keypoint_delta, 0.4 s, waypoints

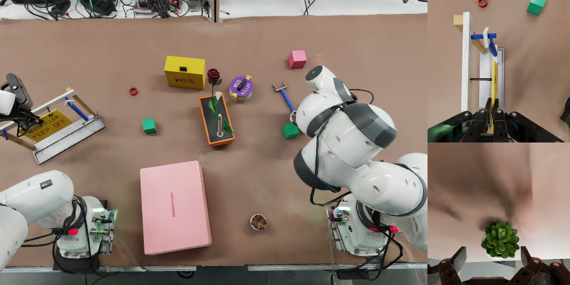R 613 989 466, 73 64 -22, 27 1 96, 85. L -630 822 378, 13 98 12, 57 3 -82, 4. Camera 1045, 0 94 34, 100 0 0

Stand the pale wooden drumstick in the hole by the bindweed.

R524523494501500497503498506 L495502507498501503504501496
